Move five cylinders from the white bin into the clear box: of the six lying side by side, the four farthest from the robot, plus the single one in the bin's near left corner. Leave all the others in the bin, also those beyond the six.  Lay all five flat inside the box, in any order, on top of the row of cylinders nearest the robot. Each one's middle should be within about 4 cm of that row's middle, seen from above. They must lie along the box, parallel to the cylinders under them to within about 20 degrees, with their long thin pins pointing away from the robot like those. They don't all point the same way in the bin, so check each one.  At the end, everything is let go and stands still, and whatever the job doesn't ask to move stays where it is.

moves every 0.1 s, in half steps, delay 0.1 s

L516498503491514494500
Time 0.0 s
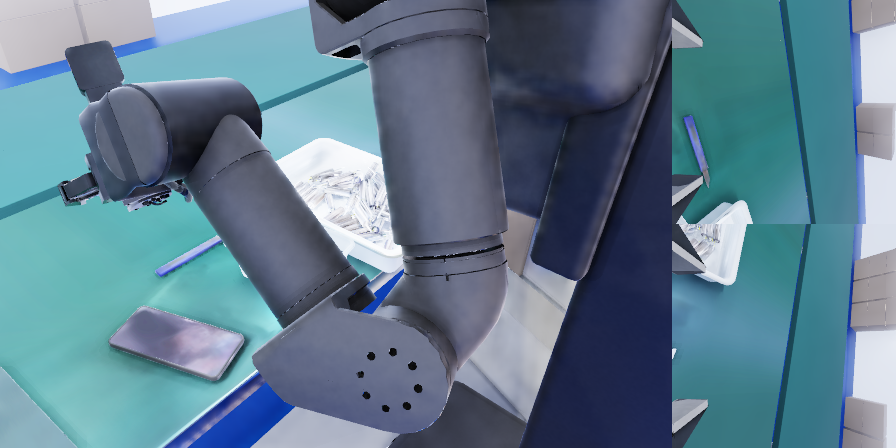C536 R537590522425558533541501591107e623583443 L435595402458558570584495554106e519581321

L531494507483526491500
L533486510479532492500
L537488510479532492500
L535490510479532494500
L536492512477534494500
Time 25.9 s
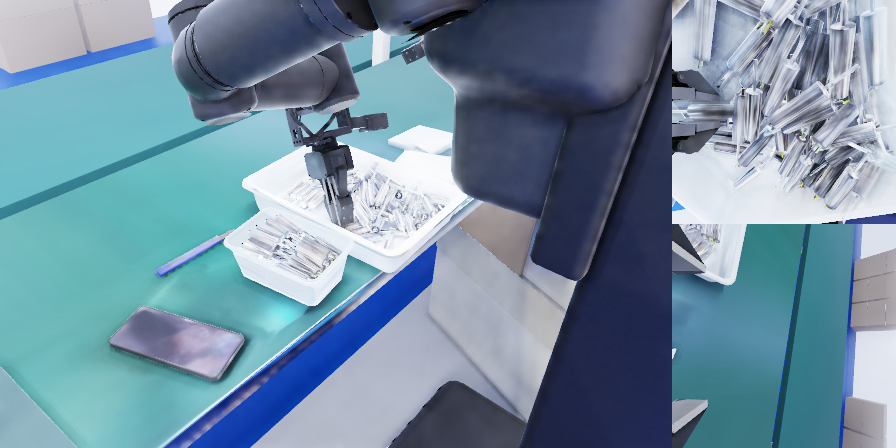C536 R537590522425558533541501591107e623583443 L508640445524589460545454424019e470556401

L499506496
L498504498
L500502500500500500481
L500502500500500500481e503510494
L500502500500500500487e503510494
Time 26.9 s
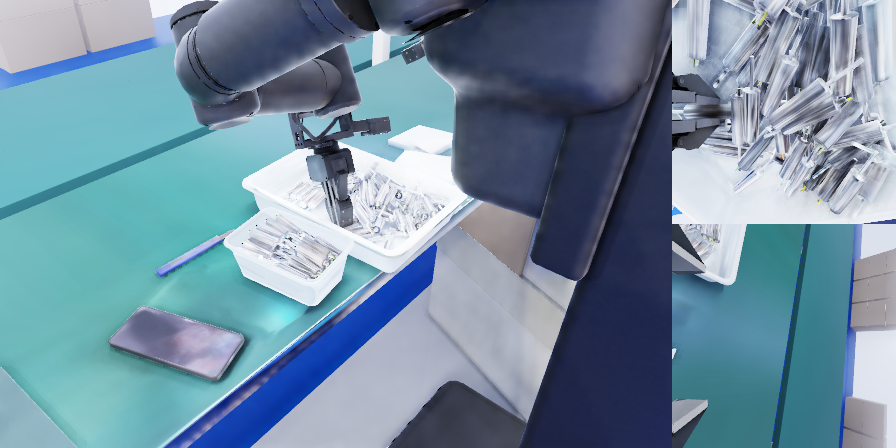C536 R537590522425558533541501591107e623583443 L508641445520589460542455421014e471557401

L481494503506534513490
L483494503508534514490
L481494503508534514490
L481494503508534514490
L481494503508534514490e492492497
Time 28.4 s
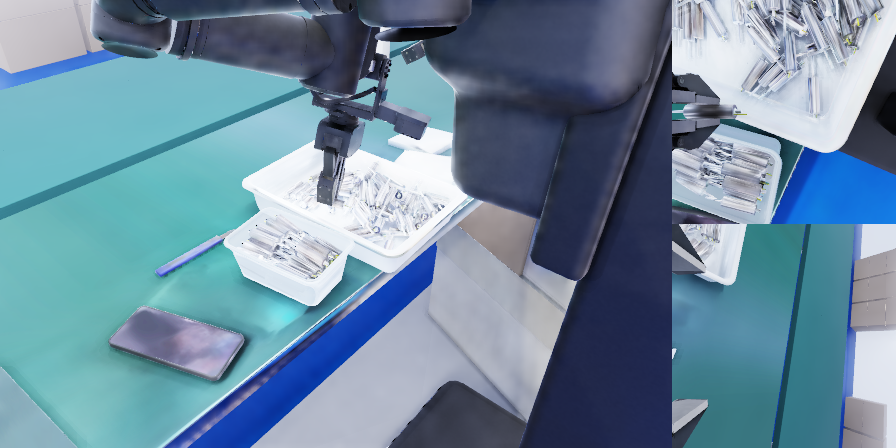C536 R537590522425558533541501591107e623583443 L501620432482597484468479408014e453533393

L493494456504524499490
L494496450502524500490
L495498461504518501490
L493502468502514500490
L494504475502512500490
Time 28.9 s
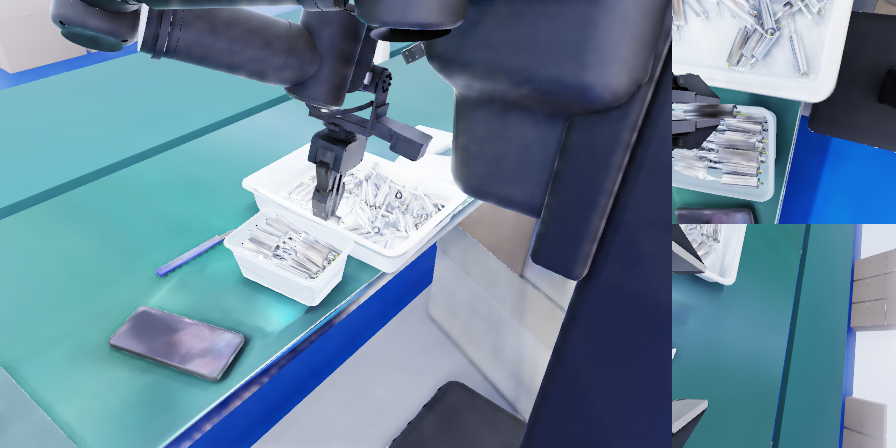C536 R537590522425558533541501591107e623583443 L500620422482598490452482414014e449529386

L495502483502510500490
L496500485502508500490
L495500491504508503490
L497500491502508502490
L499500492502506500490
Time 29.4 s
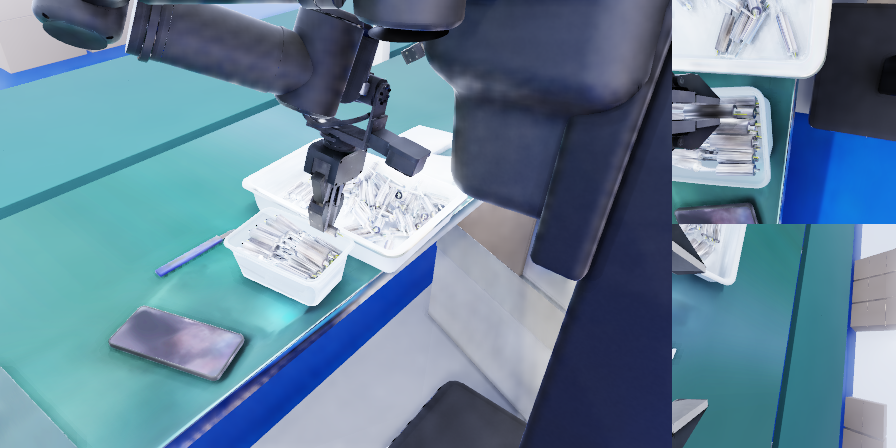C536 R537590522425558533541501591107e623583443 L499621417481598492446483417014e447528382

L497500493502506500490
L497500493502506500490
hold
L498496502
L497496504
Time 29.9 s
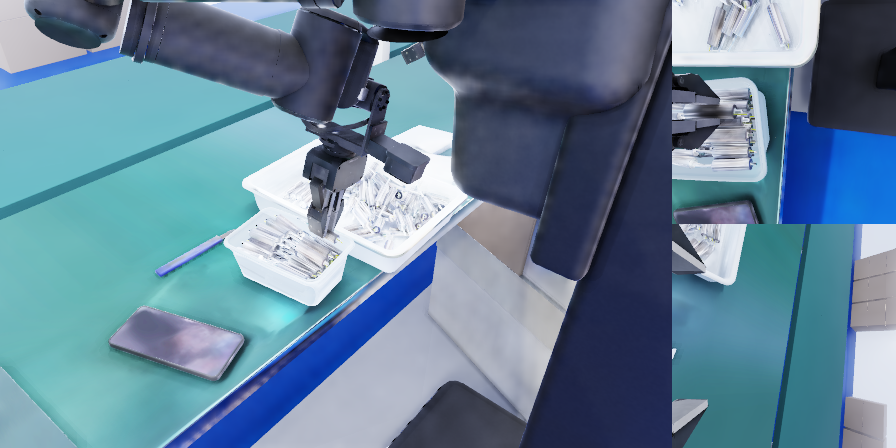C536 R537590522425558533541501591107e623583443 L499622414482598492444483419014e447527381

L497498506
L499498506
L499496506
L499498504
hold
hold
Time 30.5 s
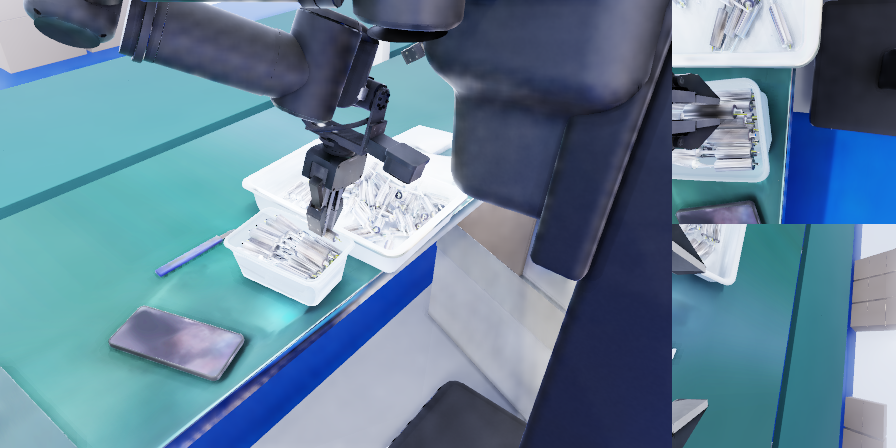C536 R537590522425558533541501591107e623583443 L498622415481598493443483419014e447527381

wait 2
L498510500
L498522498
L499524496
L501522496
L500514500
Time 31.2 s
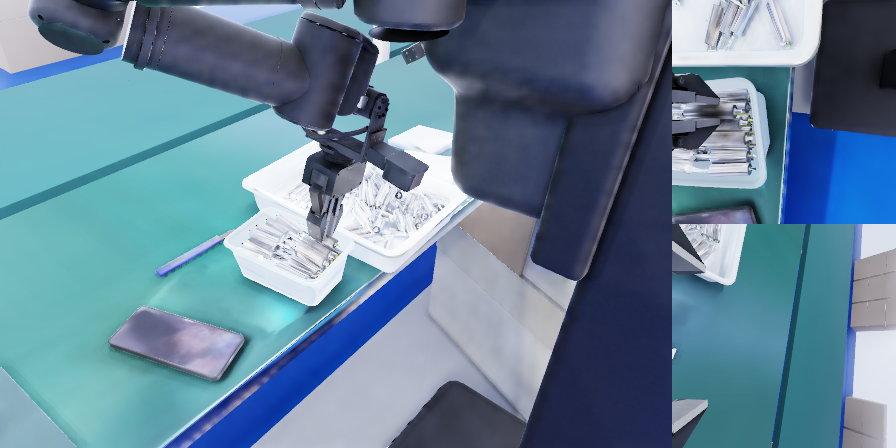C536 R537590522425558533541501591107e623583443 L498625415481598494443484419014e447529381

L500510500
L500506500500500500514
L500504498500500500505
hold
hold
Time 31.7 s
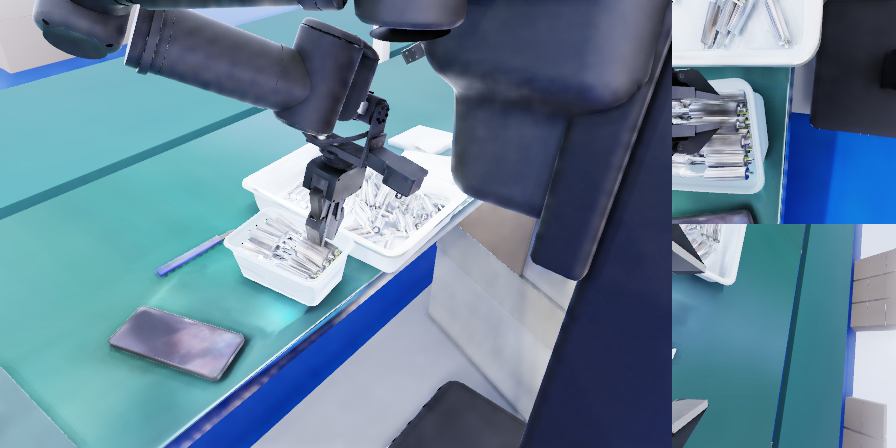C536 R537590522425558533541501591107e623583443 L498626415481598493443484419020e448530382

hold
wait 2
L501480504496488501500
L502460511494474501500
L509460528494466501500
L513472533492464501500
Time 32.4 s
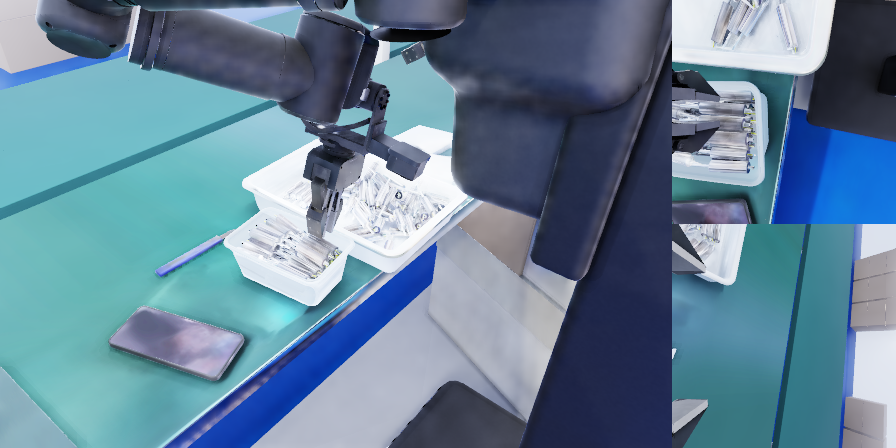C536 R537590522425558533541501591107e623583443 L498622416481597487454480414019e448531383

L514484539492462499500
L513488541492462499500
L513494541490460498500
L513498543490462496500
L513502543492462497500
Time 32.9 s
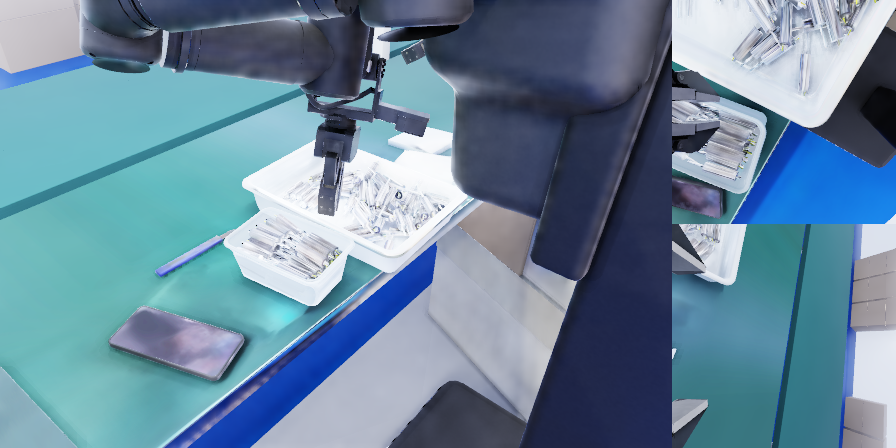C536 R537590522425558533541501591107e623583443 L501619424488596473485472405019e452537389

L513502543492460497500
L513506541491460494500e523518530
L511510542491460494500e524516528
L507512544493460495500
L509518542493460493500
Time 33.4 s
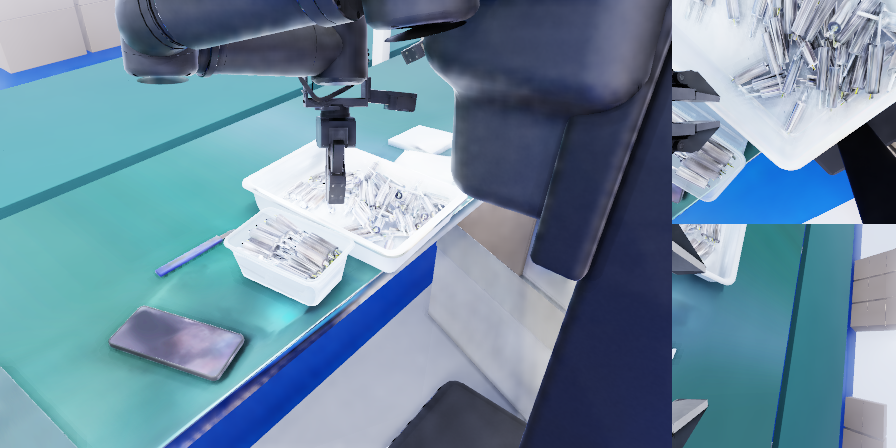C536 R537590522425558533541501591107e623583443 L504621434503593464517464408019e458543396

L508526538491460492500
L508532534491462492500
L507522521495476495500
L507522509499486496500
L507524505499490496500
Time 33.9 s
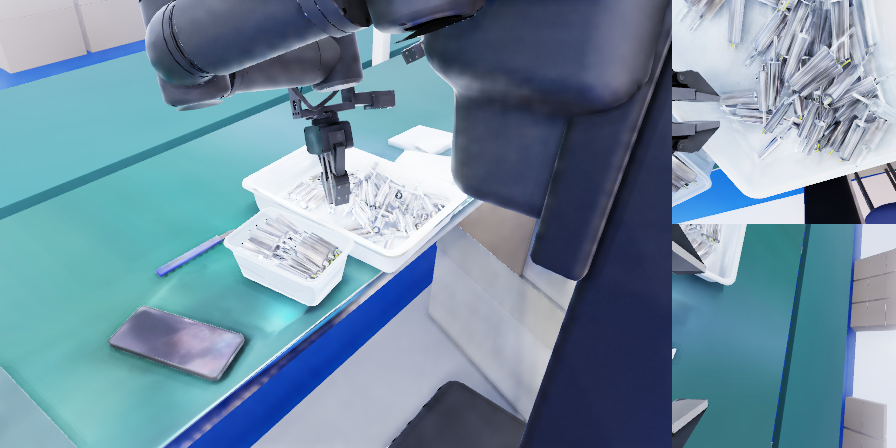C536 R537590522425558533541501591107e623583443 L506627442518591462540458419019e464551398

L506526501496490497500e510514502
L506522503498490498500
L502516502500492498500
L502514500498494498500
L502510502
